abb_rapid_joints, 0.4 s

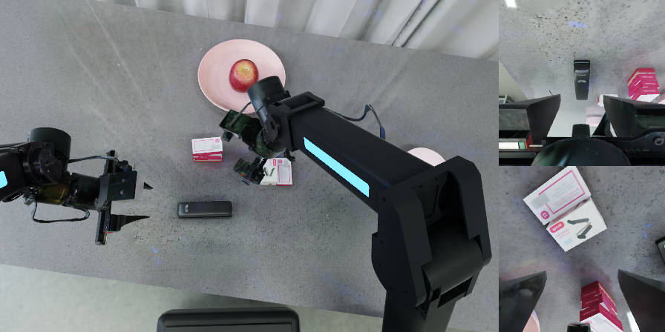R joints 24 126 88 -41 -6 -34, 398 -47 73, 10 19 -98, -86 52 1, 77. L joints 8 108 53 -41 44 101, 285 178 102, 2 -70 -72, 100 3 0, 56. Camera 150 7 715, 33 -6 -94, 0 -100 6
T_ROB_R: MoveAbsJ [23.9,126.5,88.1,-40.8,-6.0,-34.2], vmax, fine, tool0;
T_ROB_R: g_MoveTo 76.6;
T_ROB_L: MoveAbsJ [8.4,108.2,53.4,-40.9,44.2,100.6], vmax, fine, tool0;
T_ROB_L: g_MoveTo 56.1;

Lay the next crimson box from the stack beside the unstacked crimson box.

T_ROB_R: MoveAbsJ [29.2,129.3,95.5,-43.6,-0.6,-9.8], vmax, fine, tool0;
T_ROB_R: g_MoveTo 84.2;
T_ROB_L: g_MoveTo 56.3;
